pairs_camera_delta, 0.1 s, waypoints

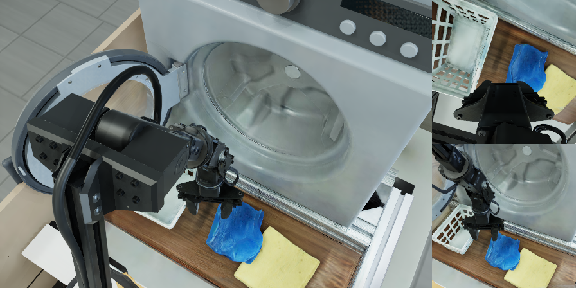R -9 99 689, 0 56 83, 99 11 -7, 37. Camera 715, 0 -55 -84

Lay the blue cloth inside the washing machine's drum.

position x=+10 y=+2 z=+4 rotation rx=+0.4 ry=+3.1 rz=+4.5 grip=+1
